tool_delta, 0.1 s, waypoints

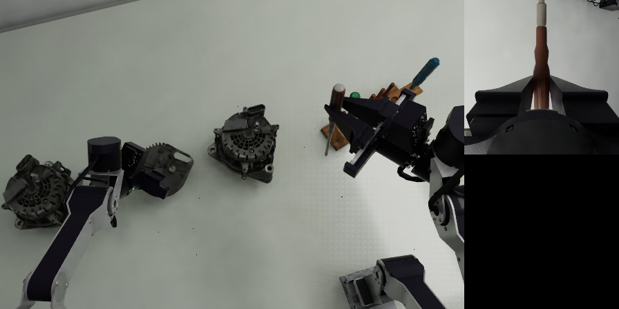R 161 576 290, -76 17 63, -64 -1 -77, 17. L -183 864 284, 26 81 53, -89 -1 45, 51. Camera 967, 0 94 34, 100 0 0

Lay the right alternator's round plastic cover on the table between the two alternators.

R500500501500500500483 L513502511499501498460
